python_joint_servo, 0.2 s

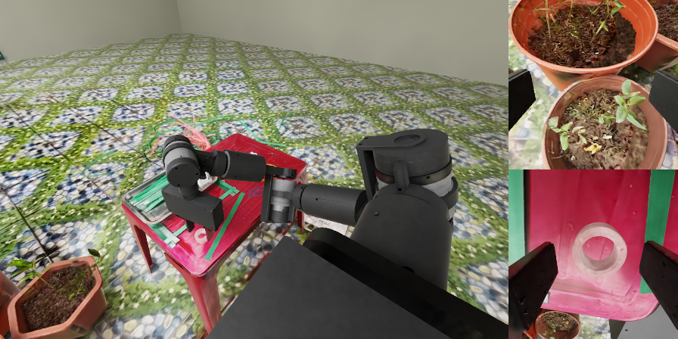R joints 152 -83 37 83 55 -115 -44, 475 -262 34, 0 0 -100, -98 -21 0, 60. L joints -78 -90 105 -102 21 45 -22, 566 417 -119, 74 4 -67, 2 -100 -4, 86. Torso joints 240. Base. Head -52 40. Camera 118 -58 601, 46 -60 -65, -79 -61 0
right.servo_j([2.654, -1.454, 0.638, 1.443, 0.955, -2.002, -0.760])
right.gripper.move(0.060)
left.servo_j([-1.359, -1.568, 1.825, -1.786, 0.371, 0.789, -0.385])
left.gripper.move(0.086)
torso.move(0.240)
base.move(0.000, 0.000, 0.000)
head.move(-0.909, 0.705)

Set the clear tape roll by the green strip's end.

right.servo_j([2.620, -1.475, 0.669, 1.431, 0.897, -2.011, -0.790])
right.gripper.move(0.059)
